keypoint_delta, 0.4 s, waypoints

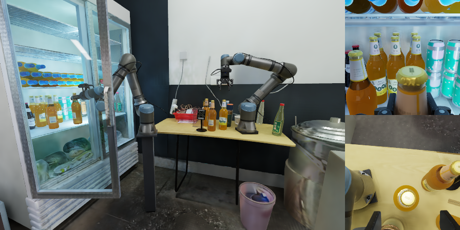R 461 63 1415, -8 94 -34, -98 -1 20, 70. L -840 116 1349, -91 20 36, 37 0 93, 37. Camera 362, 0 20 98, 100 1 0

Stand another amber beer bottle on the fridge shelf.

R500500500504500499496500501 L420511532487500466514500534
